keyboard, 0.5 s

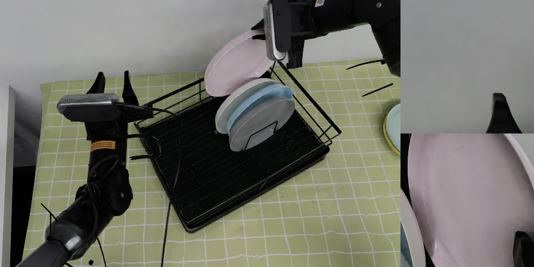R 111 421 408, -58 70 43, -15 -60 78, 10. L -157 450 321, -6 0 100, 100 2 6, 40. Camera 732, 0 91 42, 100 0 0

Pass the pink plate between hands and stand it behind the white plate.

R> d2 f4 w1 k1 x10 L> r1 x1
